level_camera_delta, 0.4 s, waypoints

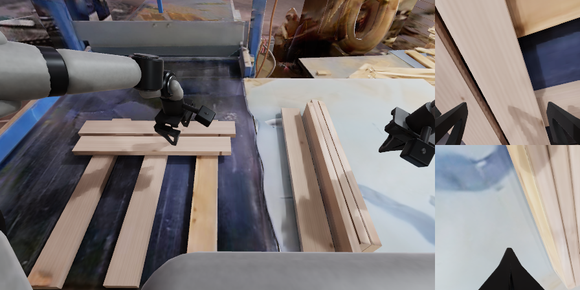R 415 387 371, -20 96 18, -83 -27 50, 0. L -111 427 471, 2 100 7, -33 7 -94, 77. Base. Camera 505, 0 71 70, 100 0 0

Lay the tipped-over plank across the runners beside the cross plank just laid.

R500500500 L550493492500521499501
